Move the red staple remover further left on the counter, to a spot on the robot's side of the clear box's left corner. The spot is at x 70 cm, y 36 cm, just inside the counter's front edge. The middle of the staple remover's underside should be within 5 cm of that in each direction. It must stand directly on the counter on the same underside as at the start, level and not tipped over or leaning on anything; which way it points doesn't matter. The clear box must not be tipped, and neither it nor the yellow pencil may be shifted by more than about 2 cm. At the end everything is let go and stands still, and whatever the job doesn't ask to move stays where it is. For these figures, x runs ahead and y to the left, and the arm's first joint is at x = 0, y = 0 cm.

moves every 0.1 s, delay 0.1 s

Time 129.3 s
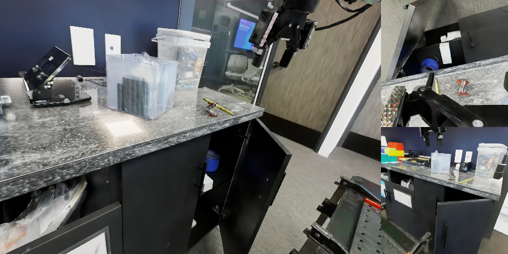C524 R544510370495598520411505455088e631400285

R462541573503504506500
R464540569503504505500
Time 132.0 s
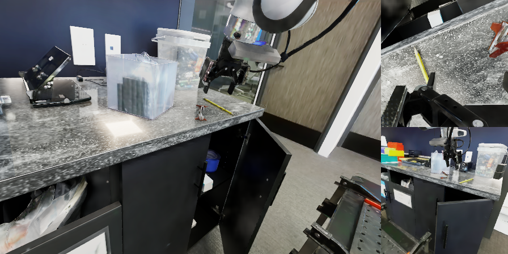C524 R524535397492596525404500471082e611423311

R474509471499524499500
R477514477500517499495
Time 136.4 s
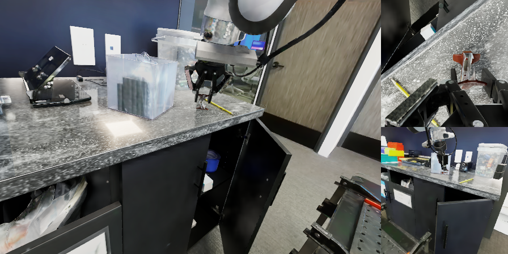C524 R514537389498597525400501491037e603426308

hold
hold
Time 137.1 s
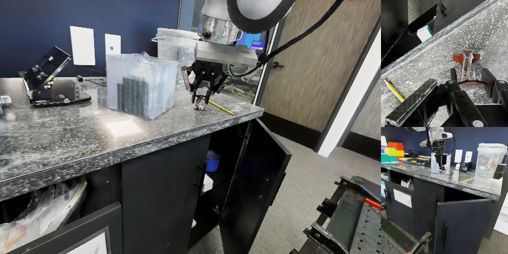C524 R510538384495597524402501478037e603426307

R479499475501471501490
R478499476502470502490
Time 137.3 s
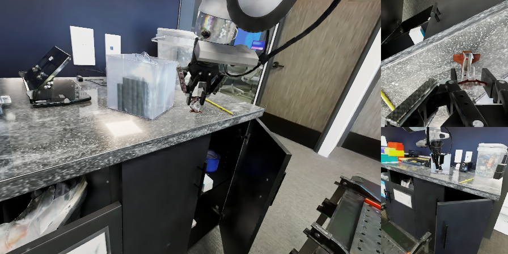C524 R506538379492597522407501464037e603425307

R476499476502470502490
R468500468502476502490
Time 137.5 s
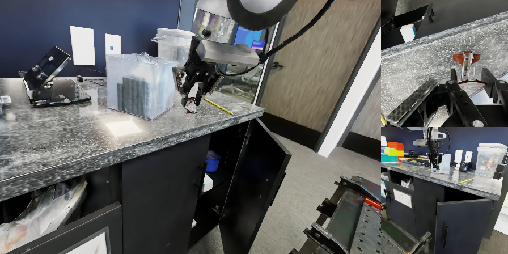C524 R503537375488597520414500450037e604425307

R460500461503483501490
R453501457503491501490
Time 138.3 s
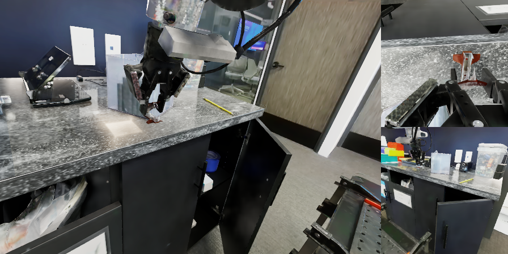C524 R480536347484597517424499435037e595428300

R467524494503504500490
R474527501504504500490
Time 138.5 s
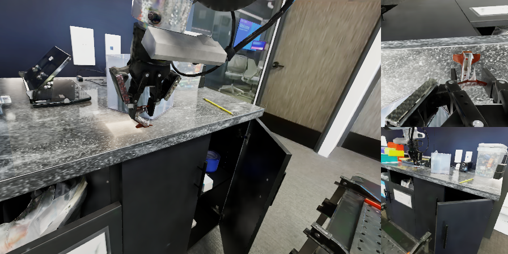C524 R476538343484597516424498435037e592431299

R480527505504504501490
R485524508504504501490
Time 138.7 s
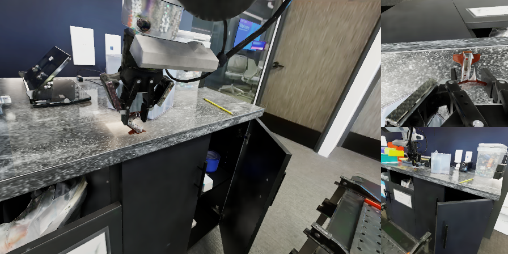C524 R474542342484597516424499435037e590434299

R487519510504503501490
R488513511504503502490
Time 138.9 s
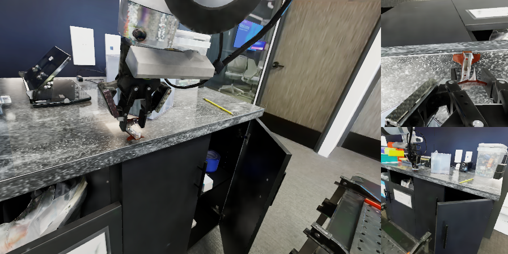C524 R474544341485598516423499436037e589435299

R488509511505503502490
R488507510505503502490
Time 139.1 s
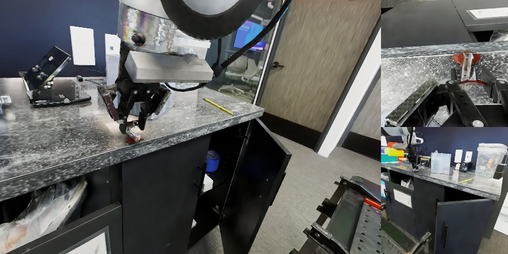C524 R474545342485598516423499436037e589436300

R488506509504503502490
R488506509504503502490
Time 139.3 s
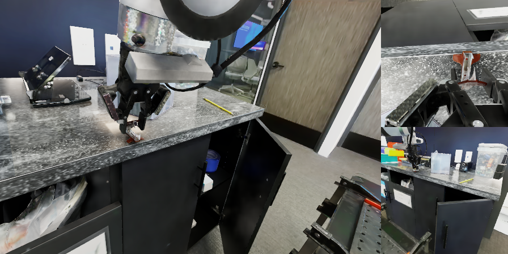C524 R473545342485598516423499436037e589436300

R489507509504503502490
R490507507503502502490
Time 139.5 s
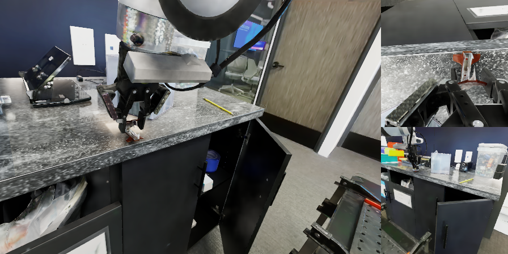C524 R473545343485597518423500437037e588437299

R493506504502502501490
R495503503
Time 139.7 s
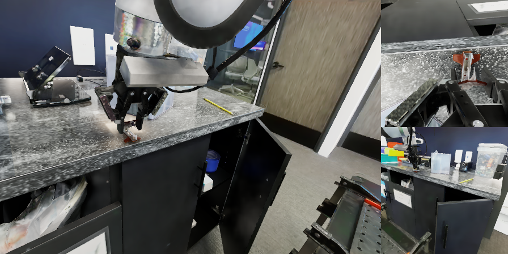C524 R471546344484597520422500437037e587438299

R498501502
hold
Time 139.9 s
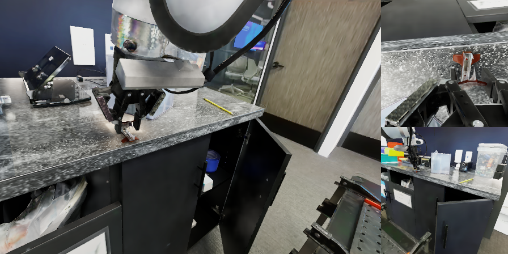C524 R470546344484597520422500438037e587439299

R503501500
R503501500
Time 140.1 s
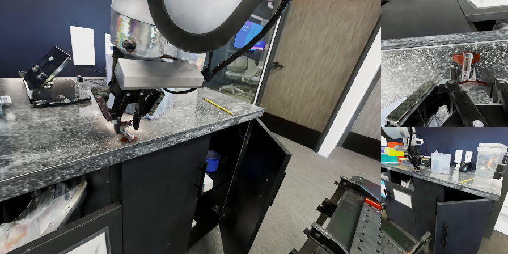C524 R470546344484597520422500438037e586439299

R503501499
R503501499
R503501499
R503501499
R503501499
R503501499
R503501499500500499529
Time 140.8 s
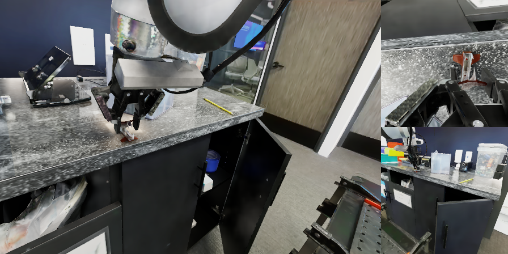C524 R470546344484597520422500438037e586439299

R503501499500500500529
R503501499500500500529
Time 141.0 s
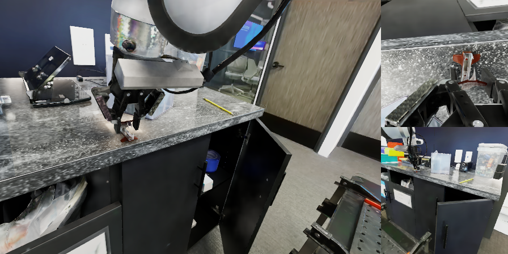C524 R470547344484597520422500438046e586440299

R502499500500499500520
R500496500500499501511
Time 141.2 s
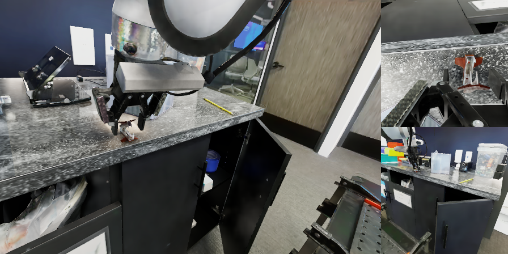C524 R471548344485597520422501438064e586440299

R499495500
R499495500
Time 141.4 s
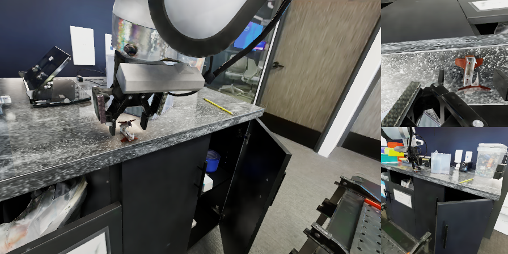C524 R471548344485597520422501438066e586440299

R499495500
R499495500
R500496499
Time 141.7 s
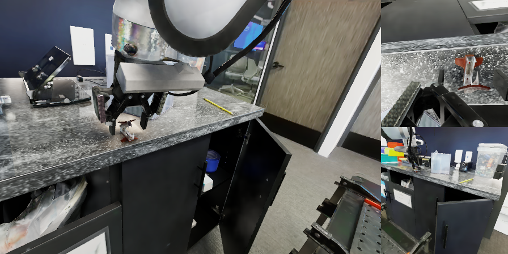C524 R471547344484597520422500438066e586439299

R500497499
R501499498
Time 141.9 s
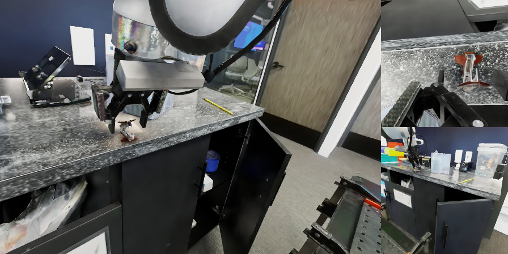C524 R470547345484596521422500438066e587439299

R501500498
R502495497500500499522
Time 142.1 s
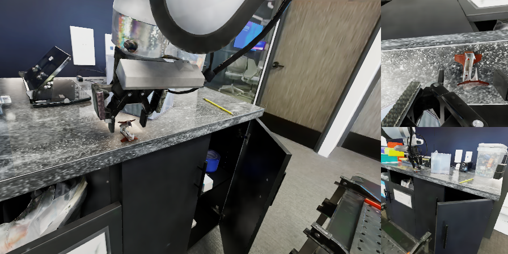C524 R470546344484596520422500438066e587439299

R503490497500500499522
R505479495500500499519
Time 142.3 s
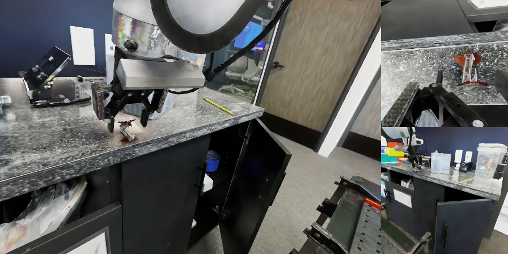C524 R470546344483596520422500438079e587438299

R507470493500500499509
R510459490
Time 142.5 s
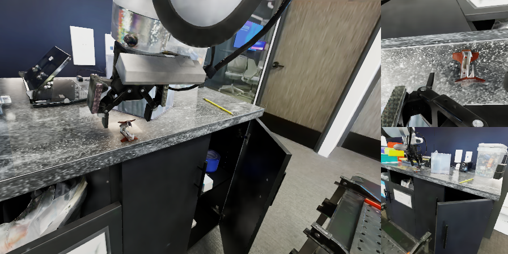C524 R470542344482596521422499437088e588436298

R514451488
R515452488
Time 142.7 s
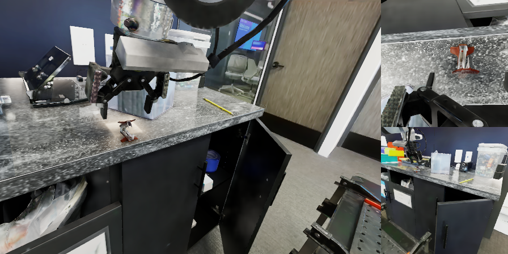C524 R470536343482596522422499437088e590432297

R515456488498501498500
R514469489498501498500
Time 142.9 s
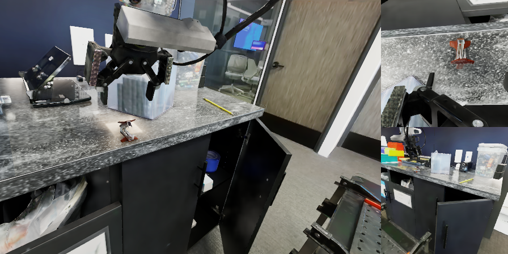C524 R472528341482596522422500437088e593428296

R512479491497501498500
R509491493497501498500
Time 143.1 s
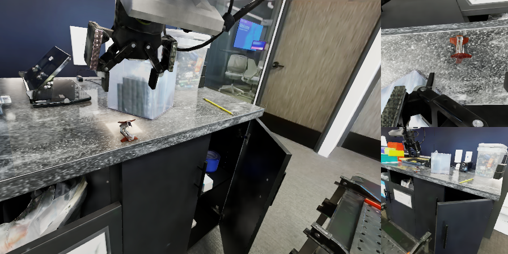C524 R473523340482596523422500437088e595425295

R506498495497501498500
R504501496497501498500
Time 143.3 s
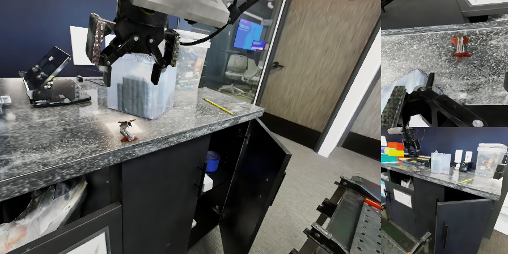C524 R474522340482596523422500437088e595424294

R503502496497501498500
R502501497497501498500
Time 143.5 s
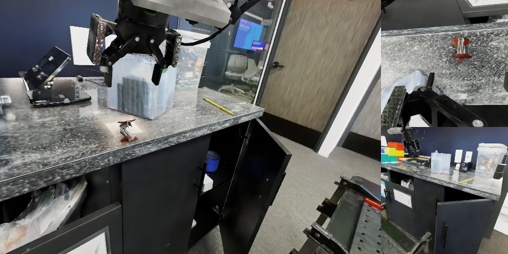C524 R474522340482596523422501437088e596424294

R501500497497501498500
R500499498
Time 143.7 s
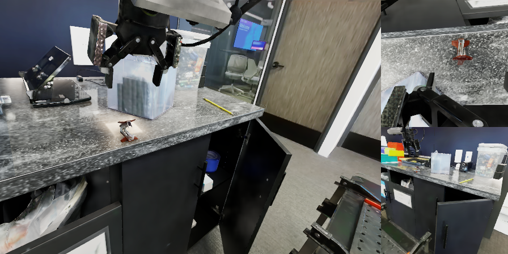C524 R475523339483596522422500438088e596424294

R499498499
R497498500
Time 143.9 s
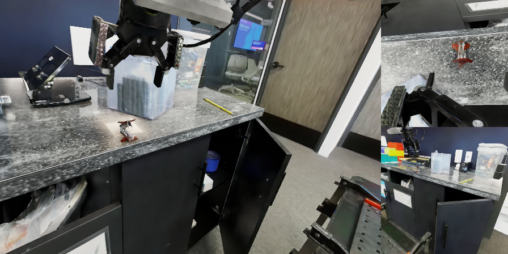C524 R476523339484597521421500438088e596424294

R497498501
R497499501
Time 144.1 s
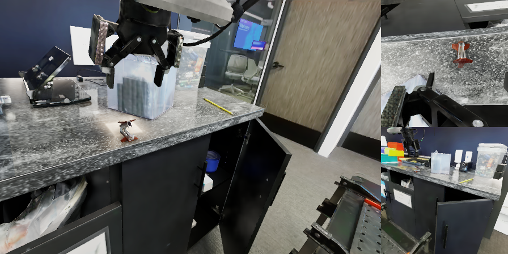C524 R475522339484597520422500438088e596424294

R497501501
R497502500
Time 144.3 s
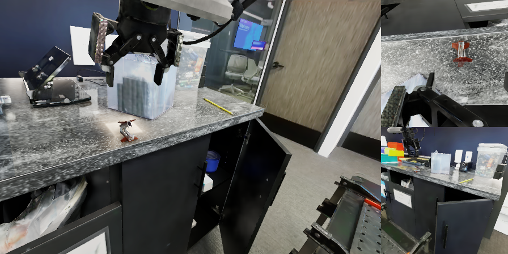C524 R475522339484597520422500438088e596424294

R497503500
R498503500
R498503500
R498503501
R498502501
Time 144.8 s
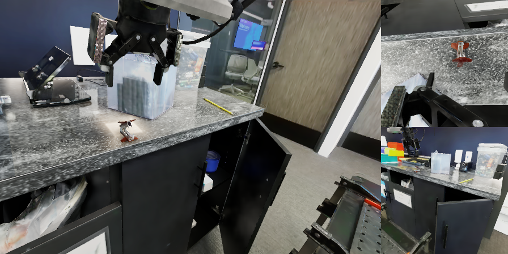C524 R475522339484597520422500438088e595424294

R498501501
hold
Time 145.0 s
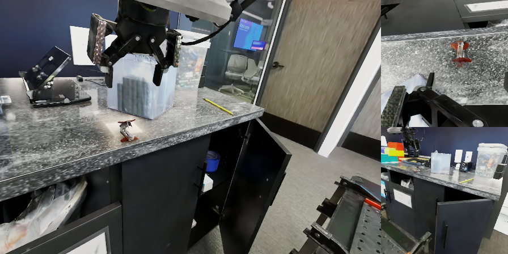C524 R475522339484597520422500438088e595424294

hold
hold
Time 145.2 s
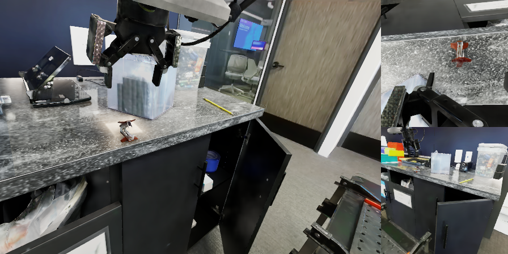C524 R475522339484597520422500438088e595425294

hold
hold
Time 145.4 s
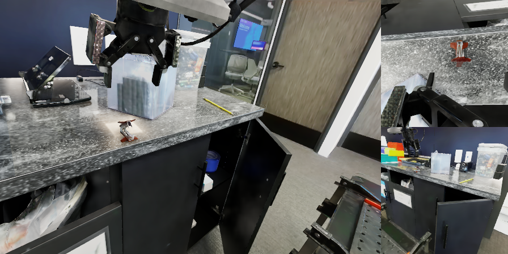C524 R474522339484597520422500438088e595425294

hold
hold
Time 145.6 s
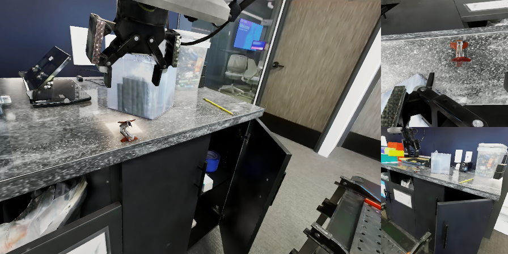C524 R474522339484597520422500438088e595425294

hold
hold
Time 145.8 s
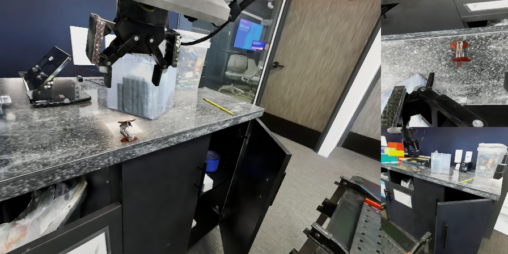C524 R474522339484597520422500438088e595425294

hold
hold
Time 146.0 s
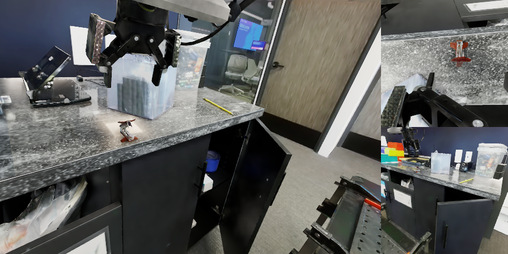C524 R474522339484597520422500438088e595425294

hold
hold
